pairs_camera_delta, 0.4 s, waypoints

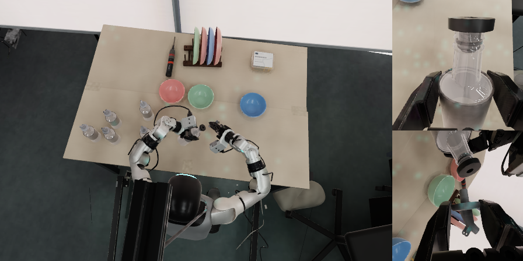R 73 -20 1232, -59 -43 68, -52 -44 -73, 32. L 1 11 1293, 77 26 59, 7 88 -47, 53. Camera 1367, 0 -29 -96

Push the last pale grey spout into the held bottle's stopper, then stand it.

R: position x=-16 y=+0 z=-13 rotation rx=+11.3 ry=+8.1 rz=-10.7 grip=-11 | L: position x=+0 y=+0 z=+0 rotation rx=+0.2 ry=-0.1 rz=-0.1 grip=-10
